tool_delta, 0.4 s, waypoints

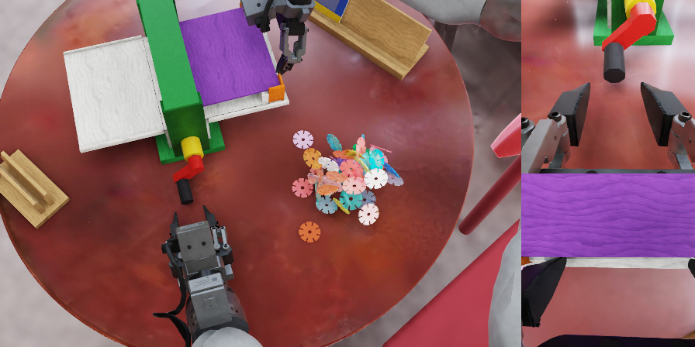R 15 884 614, -27 96 -7, -25 0 97, 98. L -109 935 345, -24 44 87, 96 0 26, 45. Camera 971, 0 91 41, 100 0 0

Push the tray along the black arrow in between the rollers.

R508499502500501499500 L500500500500500500499
